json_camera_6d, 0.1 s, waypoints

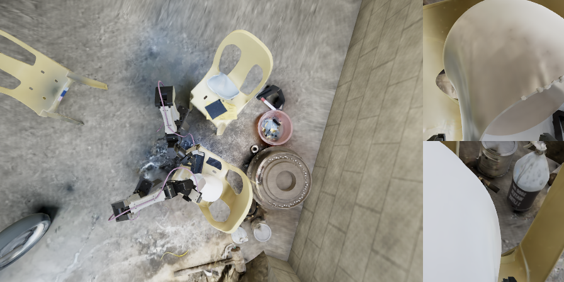R -77 348 1224, 66 52 54, -47 85 -24, 7. L -108 146 1234, 69 66 30, 3 39 -92, 41. Camera 1494, 0 -5 -100
{"right": {"position": [-0.077, 0.348, 1.224], "rotation": [0.585, 0.090, -0.806, -0.465, 0.851, -0.243], "gripper": 0.007}, "left": {"position": [-0.108, 0.146, 1.234], "rotation": [0.724, -0.643, -0.250, 0.026, 0.387, -0.922], "gripper": 0.041}}

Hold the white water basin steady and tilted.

{"right": {"position": [-0.069, 0.354, 1.191], "rotation": [0.500, 0.083, -0.862, -0.486, 0.851, -0.200], "gripper": 0.000}, "left": {"position": [-0.110, 0.159, 1.224], "rotation": [0.707, -0.669, -0.228, 0.029, 0.349, -0.937], "gripper": 0.040}}
